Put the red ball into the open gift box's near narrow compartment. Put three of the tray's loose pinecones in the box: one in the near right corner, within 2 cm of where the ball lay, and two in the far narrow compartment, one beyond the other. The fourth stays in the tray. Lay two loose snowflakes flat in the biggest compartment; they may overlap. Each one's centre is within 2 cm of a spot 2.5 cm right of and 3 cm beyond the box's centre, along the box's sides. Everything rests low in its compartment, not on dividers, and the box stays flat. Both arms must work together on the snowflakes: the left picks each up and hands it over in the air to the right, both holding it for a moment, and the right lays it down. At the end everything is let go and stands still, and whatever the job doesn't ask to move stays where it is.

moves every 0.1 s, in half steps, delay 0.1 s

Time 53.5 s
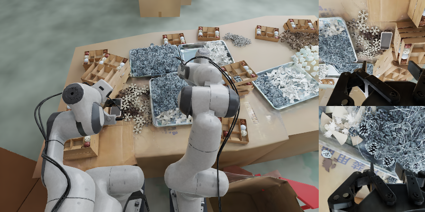C557 R558761449497600499449500586050e544640344 L434690374501589546400503496088e451644226

R504500514503500494500
R502502510
R502502507
R504502504
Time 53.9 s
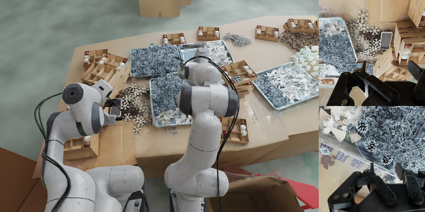C557 R558760451499600499447500585050e544641345 L434690374501589546400503496088e451644226

R504500501
hold
hold
hold
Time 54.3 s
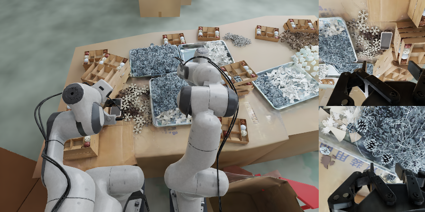C557 R558761451500600499448500586050e543641345 L434690374501589546400503496088e451644226

hold
hold
hold
hold
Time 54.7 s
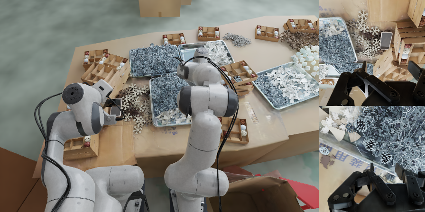C557 R558761451500600500449500586050e543641345 L434690374501589546400503496088e451644226

hold
R495512503500506500500
R491522510500512500500
R488534513500514500500
R488540516500514500500
R492540515499508501500
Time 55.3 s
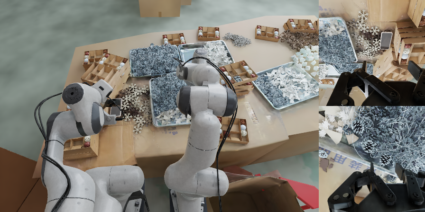C557 R557763452500600500453500588050e543642346 L434690374501589546400503496088e451644226

R496538513
R499524513
R501520511
R499518510
